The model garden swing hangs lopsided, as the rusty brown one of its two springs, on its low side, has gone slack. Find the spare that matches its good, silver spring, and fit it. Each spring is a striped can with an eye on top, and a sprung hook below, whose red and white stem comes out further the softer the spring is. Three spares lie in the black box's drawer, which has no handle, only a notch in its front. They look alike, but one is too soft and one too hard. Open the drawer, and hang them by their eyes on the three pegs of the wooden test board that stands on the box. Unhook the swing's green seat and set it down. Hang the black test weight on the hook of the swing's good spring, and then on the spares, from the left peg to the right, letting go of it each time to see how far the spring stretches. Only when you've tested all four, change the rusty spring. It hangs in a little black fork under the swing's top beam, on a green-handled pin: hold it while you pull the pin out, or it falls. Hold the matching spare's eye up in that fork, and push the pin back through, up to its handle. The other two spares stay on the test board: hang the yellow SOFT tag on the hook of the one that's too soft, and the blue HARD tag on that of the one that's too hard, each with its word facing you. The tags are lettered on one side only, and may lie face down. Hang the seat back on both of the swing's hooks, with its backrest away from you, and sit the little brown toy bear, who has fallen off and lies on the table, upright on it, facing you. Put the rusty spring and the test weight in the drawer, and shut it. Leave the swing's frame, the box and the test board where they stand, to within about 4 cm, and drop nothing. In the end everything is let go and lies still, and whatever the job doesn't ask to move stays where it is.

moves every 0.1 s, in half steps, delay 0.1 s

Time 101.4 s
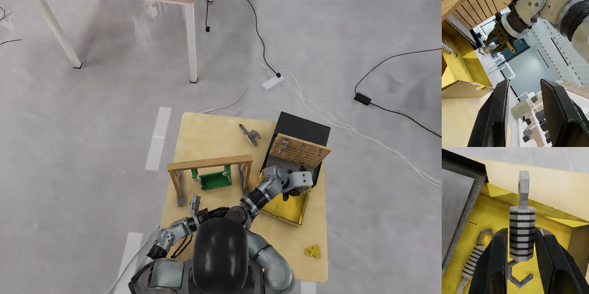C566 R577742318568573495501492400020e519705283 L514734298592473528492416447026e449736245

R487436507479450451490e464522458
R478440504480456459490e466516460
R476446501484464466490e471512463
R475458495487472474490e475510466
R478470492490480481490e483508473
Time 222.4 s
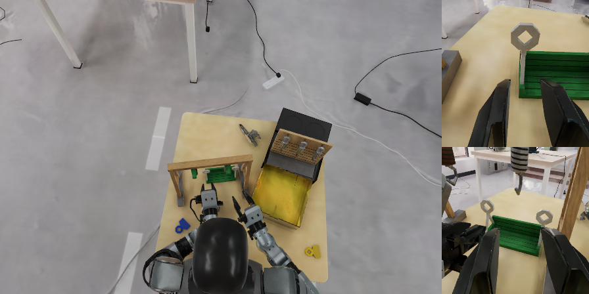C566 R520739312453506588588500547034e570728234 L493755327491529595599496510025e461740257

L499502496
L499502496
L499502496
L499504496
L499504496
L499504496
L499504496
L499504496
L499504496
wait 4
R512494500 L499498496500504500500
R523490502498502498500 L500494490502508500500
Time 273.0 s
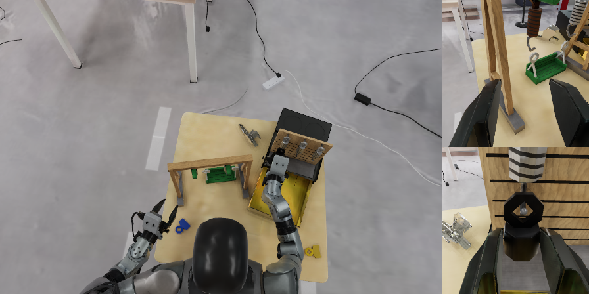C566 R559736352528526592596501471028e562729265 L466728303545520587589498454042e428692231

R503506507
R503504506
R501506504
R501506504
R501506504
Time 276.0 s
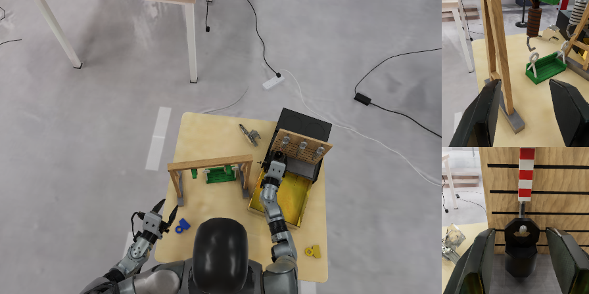C566 R560739354530504595595500470041e558731264 L466728303545520587589498454042e428692231

R502512498
R501512494
R500510490
R497510486
R497510486
R497510486
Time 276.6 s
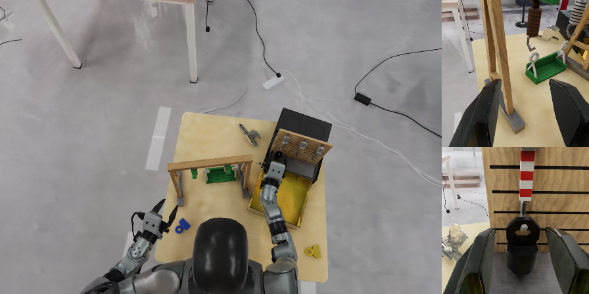C566 R560739353529504596596500471041e558732263 L466728303545520587589498454042e428692231

R497510486
R500510488
R500510490
R500508490
R500510490
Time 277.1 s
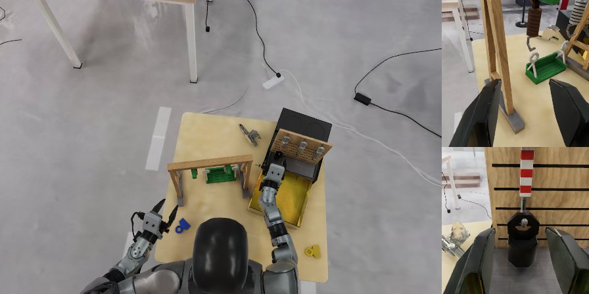C566 R559739352529504596596501471041e558732261 L466728303545520587589498454042e428692231

R500510488
R500510488
R500510488
R500510488
R500510488
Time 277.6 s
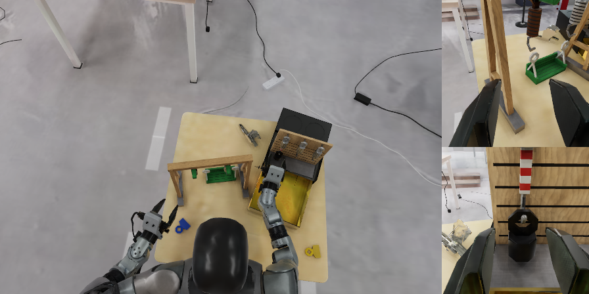C566 R558739350529504596596501471041e559733260 L466728303545520587589498454042e428692231

R500510488
R500508490
R500510492
R503510493
R503510493
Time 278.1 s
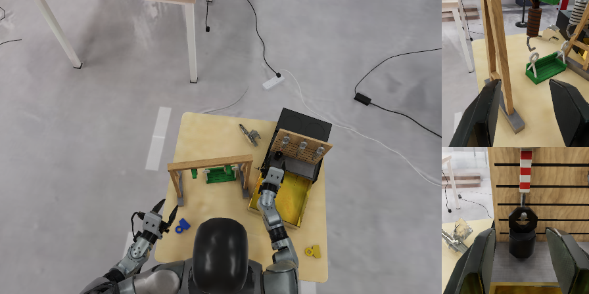C566 R558739349529504596596501471041e559733259 L466728303545520587589498454042e428692231

R503510495
R503510495
R503512495
R503512495
R503512495
R503512495
R503512495
R503510495
R502506498
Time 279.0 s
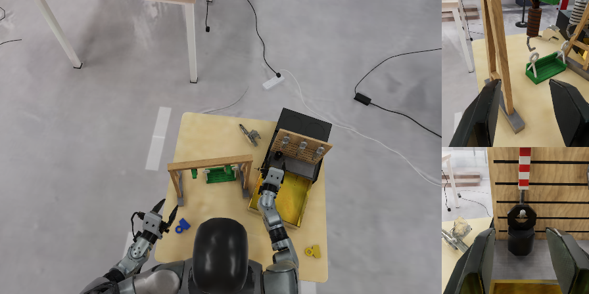C566 R558740348529504596596500471041e559733258 L466728303545520587589498454042e428692231

R502506498
R502504498
R502504498
R500504498
R502504498
R502504498
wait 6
R501506504496500501500
R501510508493502503500
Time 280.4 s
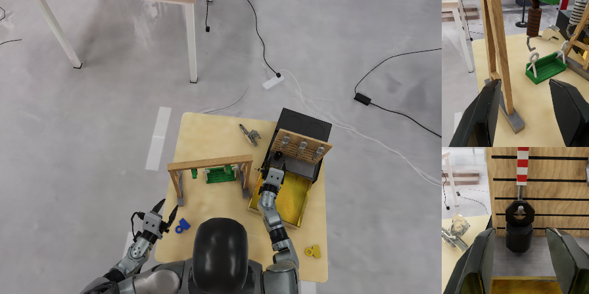C566 R558740348530505595596500470041e559733258 L466728303545520587589498454042e428692231

R505518513487504507500
R508524519483504507500
R508524521485504507500
R508522523487504507500
R508516521493502505500
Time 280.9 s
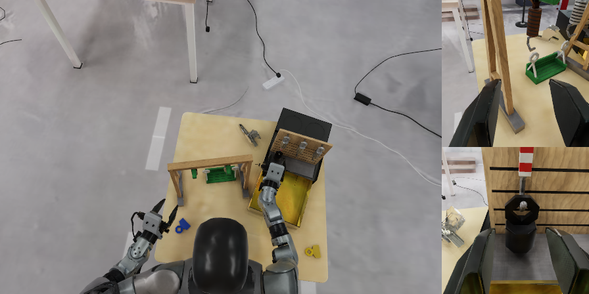C566 R559744352531514594595499469041e558732262 L466728303545520587589498454042e428692231

R508510519
R505506513
R502502512
R501500506
R499498504
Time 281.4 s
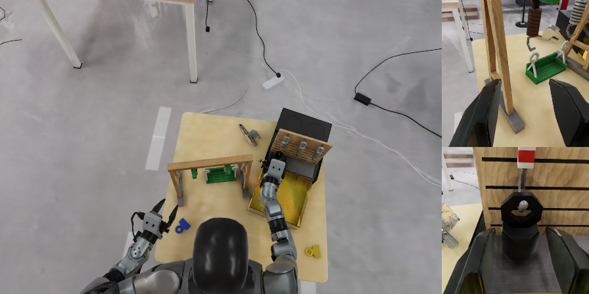C566 R561746354532517593595499468041e558731265 L466728303545520587589498454042e428692231

R498496502500500502460
R498498502500500502460
R496496503500500502473
R499496504502500502473
R498496502502500502473
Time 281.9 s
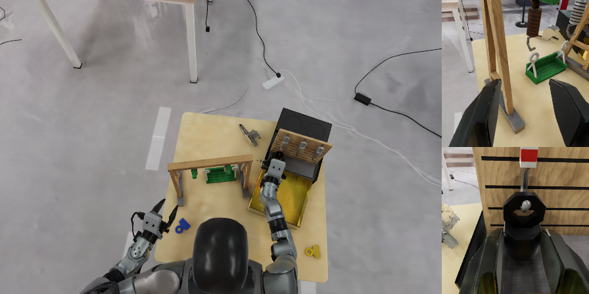C566 R561746354531518593595499468028e558731265 L466728303545520587589498454042e428692231

R498492502
R498490502
R496480503
R500474502
R500466502499500504490
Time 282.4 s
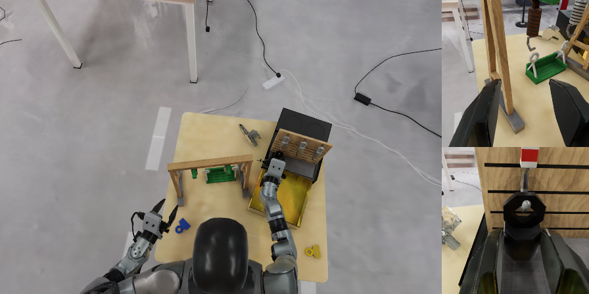C566 R561744355531517593595499468028e558730265 L466728303545520587589498454042e428692231

R500464502497500505490
R498468500487500507490
R498470498481500510490
R497478496474500513490
R497484496472500513490
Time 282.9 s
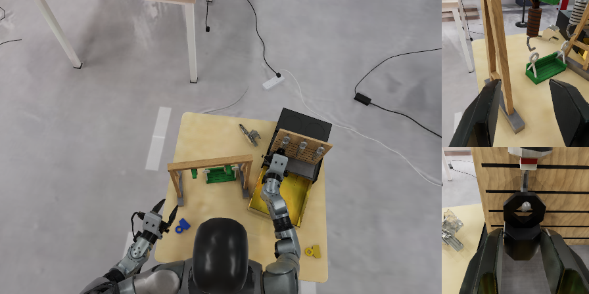C566 R561739354531528591595499468028e560729267 L466728303545520587589498454042e428692231

R498488498478500510490
R498490498483500509490
R500490500493500505490
R500490502
R501488504
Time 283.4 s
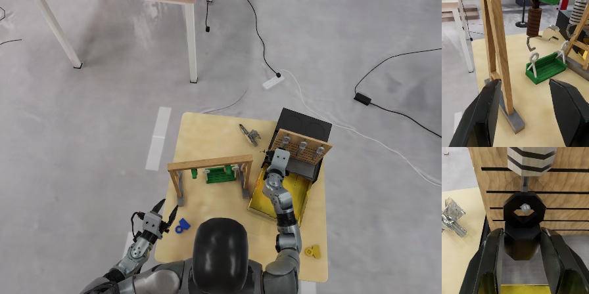C566 R560739353528543586595500469028e561726271 L466728303545520587589498454042e428692231

R499488506
R501488506
R501488506
R501488506
R499488506
R499488506
R501492504
R500494502
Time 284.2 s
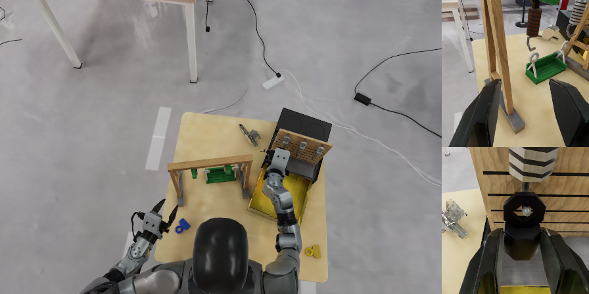C566 R560738353528543586595500469028e561726271 L466728303545520587589498454042e428692231

R500494502
R501492504
R501494504
R500494502
R500494502
R501492504
R501492504
R500494502
R500494502
R501494504
R501492504
R500494502
R500494502
R500494502
R500494502
R500494500
R500492498502502500490
R497494496
R497496493
R494496489
R492494489
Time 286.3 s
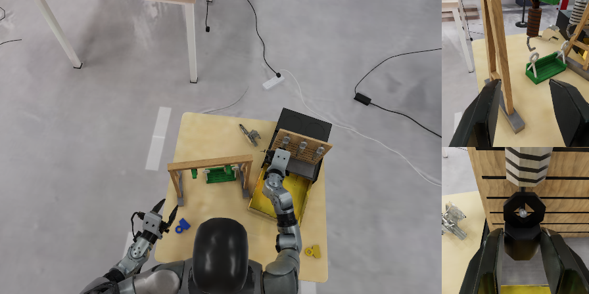C566 R560737352530542586595500467028e561726271 L466728303545520587589498454042e428692231

R492492489
R492492487
R491492485
R491492485
R492494487
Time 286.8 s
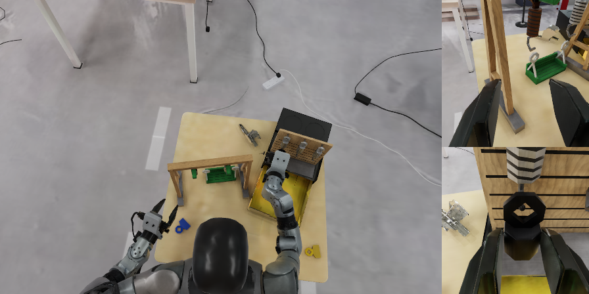C566 R559735349530541586595500467028e561727269 L466728303545520587589498454042e428692231

R492496489
R494498489
R494498489
R494498489
R492498491
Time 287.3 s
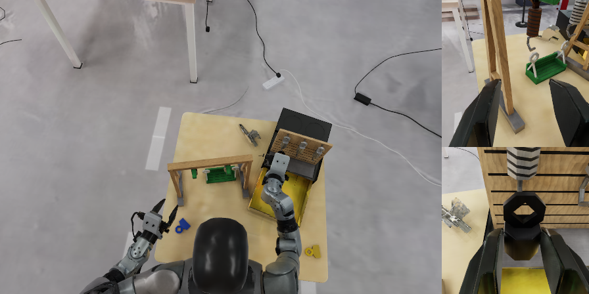C566 R558734347530541586595500467028e561727268 L466728303545520587589498454042e428692231

R495500493
R495500495
R495502493
R495502493
R494502491
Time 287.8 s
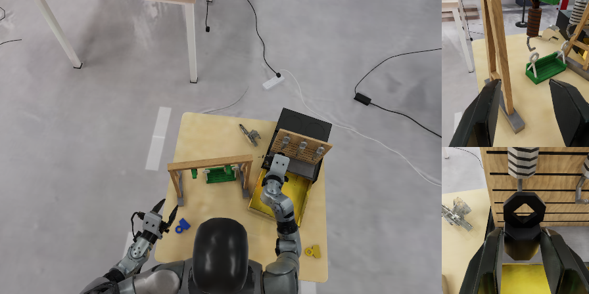C566 R558733346530541586595500467028e561728268 L466728303545520587589498454042e428692231

R494502491
R494502491
R494502491
R492502491
R492504491
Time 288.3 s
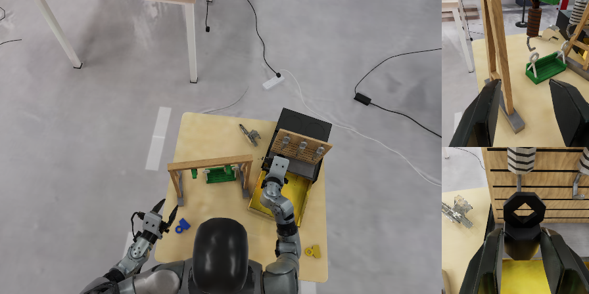C566 R557733344530541586595500467028e561728267 L466728303545520587589498454042e428692231

R495504495
R497504496
R496504499
R498504498
R498504498
R496504499
R498504498
R498504498
R498504498
R498504500
R498504500
R498504500
R498504500
R498504500
R502506502500502500490e500502498
R517512503504504501490e506504489
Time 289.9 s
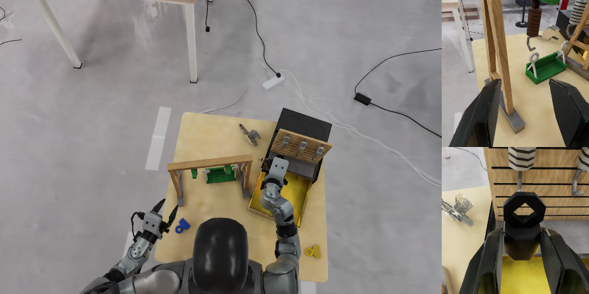C566 R557733343530541586595500467028e561729266 L466728303545520587589498454042e428692231

R534518506511506502490e514508475
R554518506518508501490e520508464
R562512507526506495490e522508457
R560502505528500489490e522504455
R549494503529494482490e521502459
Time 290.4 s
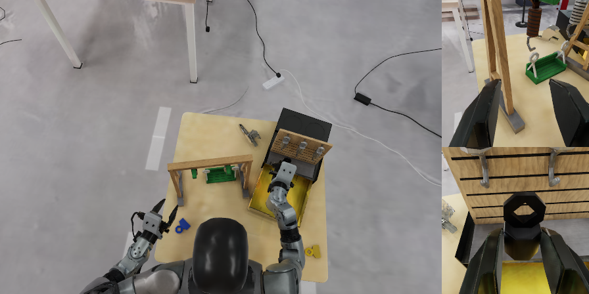C566 R566738343532533589593504465028e564730259 L466728303545520587589498454042e428692231

R537488501525490481490e518500466
R522488500517492485490e512500477
R510488500511496492490e504500491
R504492501505500495490
R504496499
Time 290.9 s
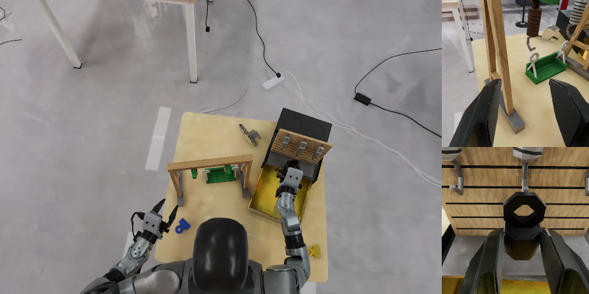C566 R571737343529519594595501470028e567731253 L466728303545520587589498454042e428692231

R504498499
R504498499
R504498499
R504498499
R504498499
R504498499
hold
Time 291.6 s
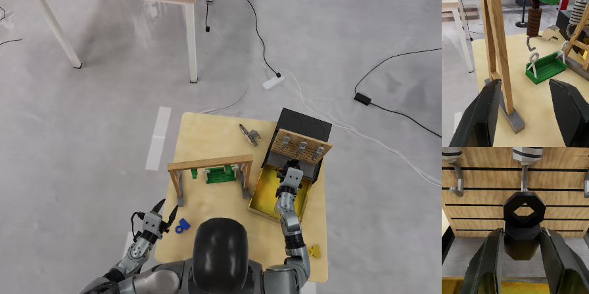C566 R571737343530518594595500470028e567731253 L466728303545520587589498454042e428692231

hold
hold
R502500500496500501490
R502498500491500504490
R502496500481500508490
R500490502475500509490
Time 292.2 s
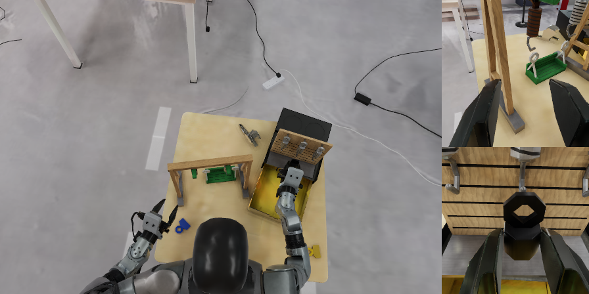C566 R572737343530522593595499469028e567730254 L466728303545520587589498454042e428692231

R501494504473500509490
R501498504475500509490
R503502507485500507490
R506504509493500503490
R508504509
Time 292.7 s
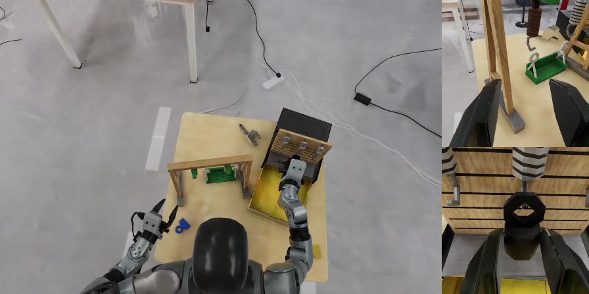C566 R572735345529536589595499469028e569727261 L466728303545520587589498454042e428692231

R504502509
R502500510
R502500512
R502498512
R504498509
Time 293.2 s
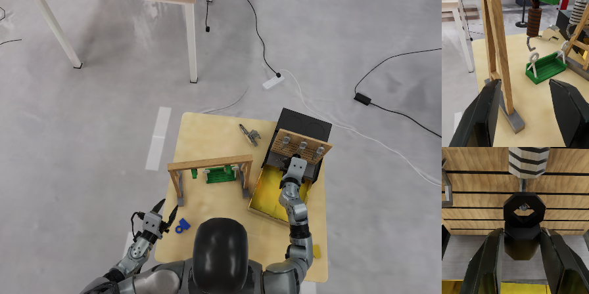C566 R573737346529538588595500469028e569726262 L466728303545520587589498454042e428692231

R503500507
R503500507
R504498509
R501498508
R501500508
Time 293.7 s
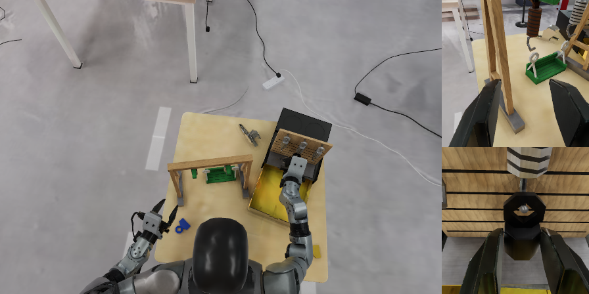C566 R574738347529538588595500469028e568726263 L466728303545520587589498454042e428692231

R501500508
R501502506
R499500504
R499500504
hold
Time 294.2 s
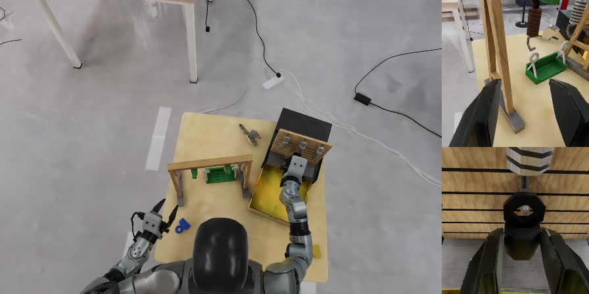C566 R574739348529538588595500469028e568726263 L466728303545520587589498454042e428692231

hold
hold
R496498501
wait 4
R498500502502498500490
R498502502506500499490
R501506504513500495490
R505512505519502492490
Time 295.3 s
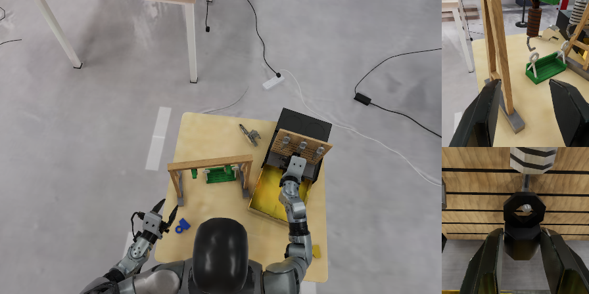C566 R574739349528535589595500470028e568727262 L466728303545520587589498454042e428692231

R505514505522502490490
R505512505524500489490
R505510503519500490490
R505508503513500493490
R502506502506500497490
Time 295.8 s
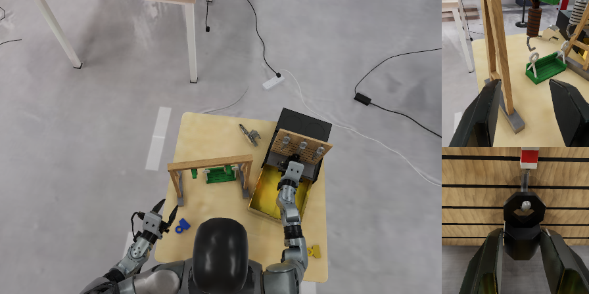C566 R574741350531519593595500469028e565730259 L466728303545520587589498454042e428692231

R502506498
R500506498498500498515
R500506498498500498515
R500506498498500498512
R500506498
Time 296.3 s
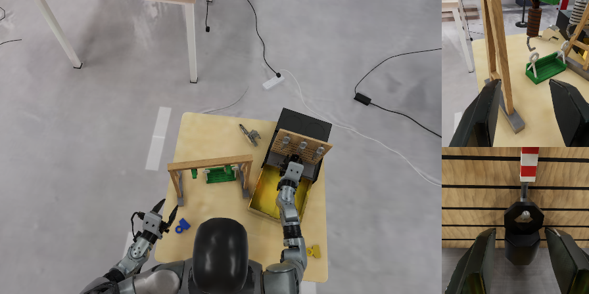C566 R574741350531517594595499469041e565730259 L466728303545520587589498454042e428692231

R500506498
R500506498
R500506498
R499506494
R498504490
R496504489
R496504489
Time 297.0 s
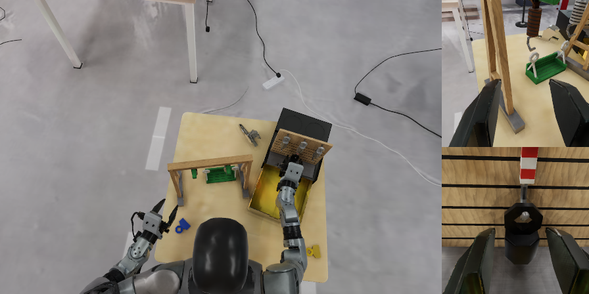C566 R574741349531517594595499469041e565730259 L466728303545520587589498454042e428692231

R498504488
R498504488
R498504488
R499506492
R500506492
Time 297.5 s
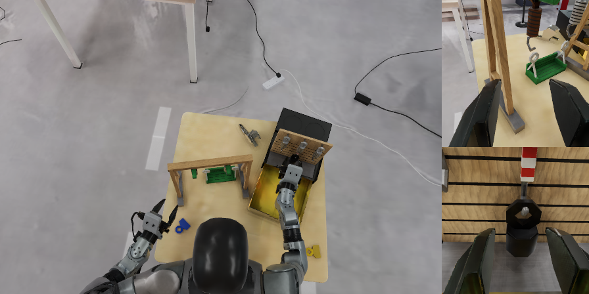C566 R573740348531516594595499469041e565731257 L466728303545520587589498454042e428692231

R500506490
R500506490
R498506490
R498506490
R498506488
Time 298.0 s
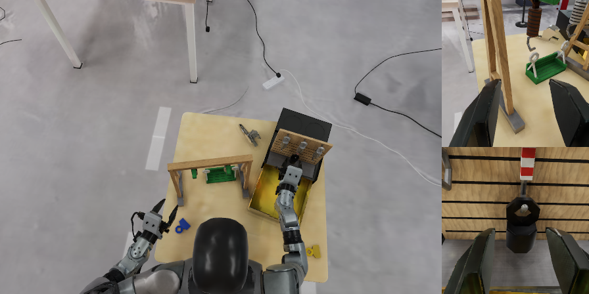C566 R573740346531516594595498469041e565731256 L466728303545520587589498454042e428692231

R498506488
R498506488
R499506492
R501506494
R501508496
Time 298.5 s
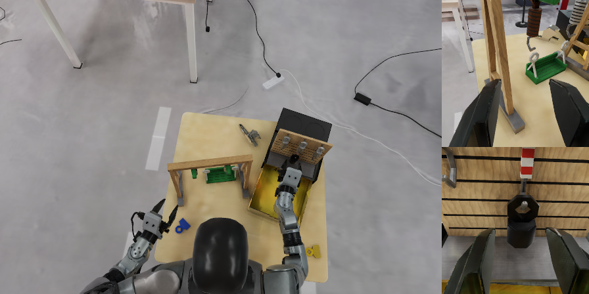C566 R572739345531516594595498469041e565731254 L466728303545520587589498454042e428692231

R501508496
R501510496
R501508496
R503508495
R503508495
R503510495
R502510498
R502508498
R502510498
R502508498
R502508498
R504512499
R505514503498500502500
R506516511499502504500
R507516515
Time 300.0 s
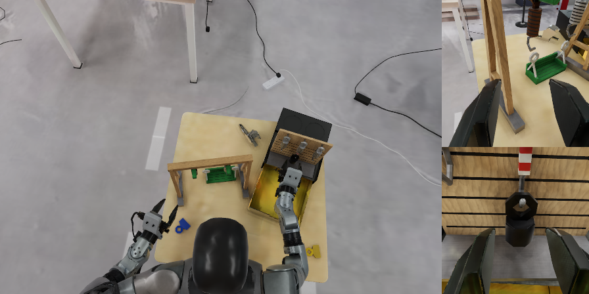C566 R573740345531517594595499469041e565731255 L466728303545520587589498454042e428692231

R509516517
R511514514
R511512514
R508510513
R508510509
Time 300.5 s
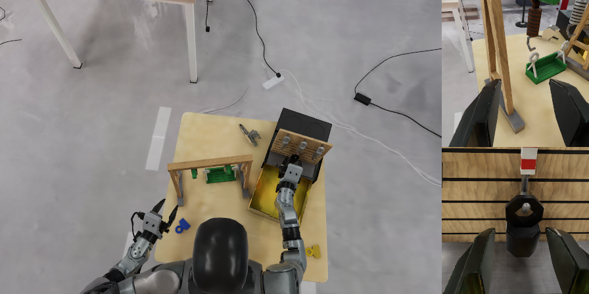C566 R574742349531517593595500468041e564731258 L466728303545520587589498454042e428692231

R505508505
R504506501
R502506502
R502504500500502502460
R502504500500502502460
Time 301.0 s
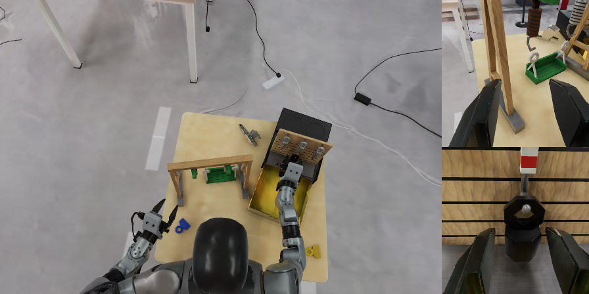C566 R574742350532517593595500468035e564730259 L466728303545520587589498454042e428692231

R502504500498500500473
R504504499498500500473
R504504499498500500473
R504500497
R504496497
R502486498496500501490
R504480497
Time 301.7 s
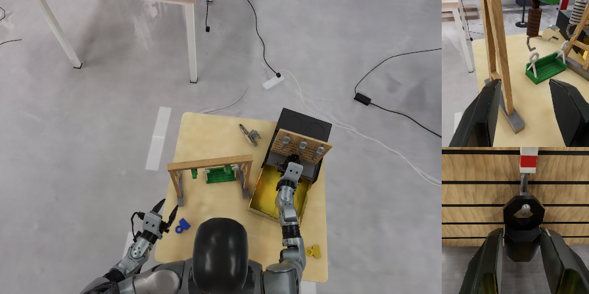C566 R574741350531517593595500468028e564730260 L466728303545520587589498454042e428692231

R501480496487500505490
R501478496479500508490
R499484494472500511490
R499488492468500514490
R499496492472500511490
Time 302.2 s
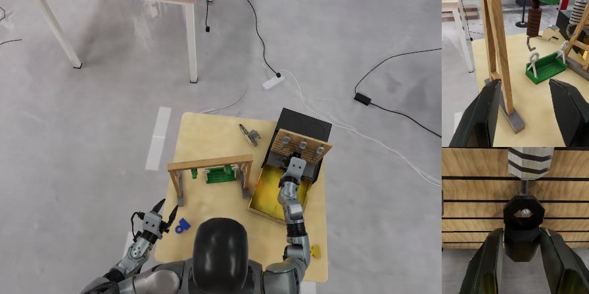C566 R574737350531531590595500468028e567727262 L466728303545520587589498454042e428692231

R499500492479500510490
R501502494489500506490
R502498498
R502494502
R502492502
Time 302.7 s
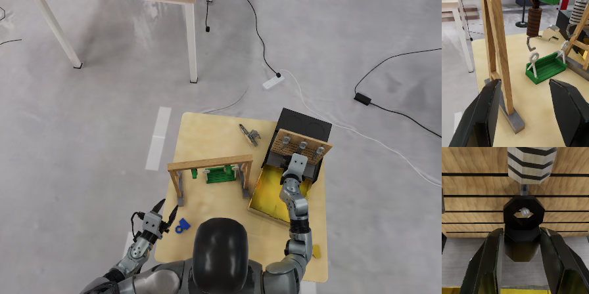C566 R574738348529543586595501468028e568725265 L466728303545520587589498454042e428692231

R502494502
R504494501
R504494501
R502494502
R502494502
R502494502
R502496502
R502494502
R502494502
R502494502
R502494502
R502494502
R500496502
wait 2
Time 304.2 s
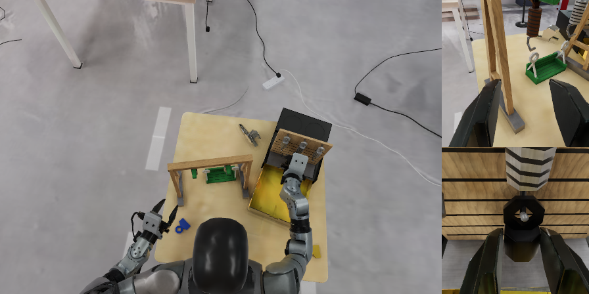C566 R574737349529542586595501468028e568725265 L466728303545520587589498454042e428692231

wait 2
R500500498
hold
R499496494502500498490
R497496493
R496494489
R495494487502500498490
R495494485
R495494483
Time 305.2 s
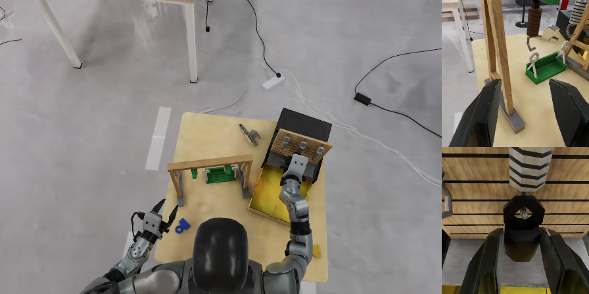C566 R573735347529541586595500468028e568725264 L466728303545520587589498454042e428692231

R493494483
R493496483
R493496487
R493498487
R495500487
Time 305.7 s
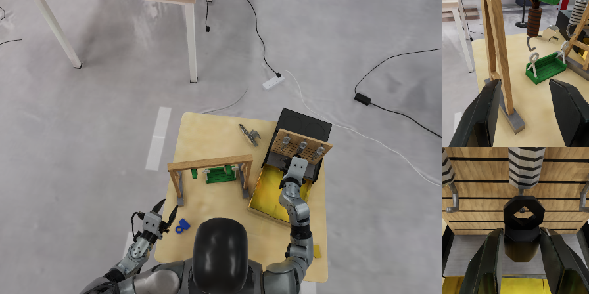C566 R572733344530540587595500468028e569726263 L466728303545520587589498454042e428692231

R495502487
R494502489
R494502489
R496504491
R496506491
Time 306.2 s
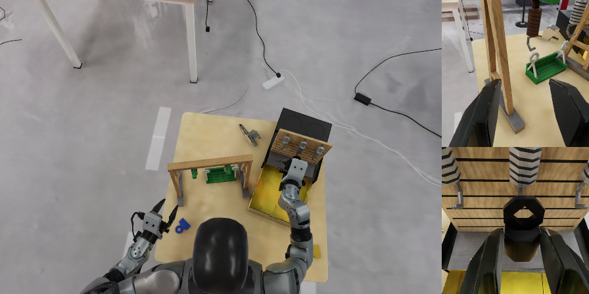C566 R572732342530540587595500468028e569726262 L466728303545520587589498454042e428692231

R496506491
R496506491
R494506489
R494506489
R494506489
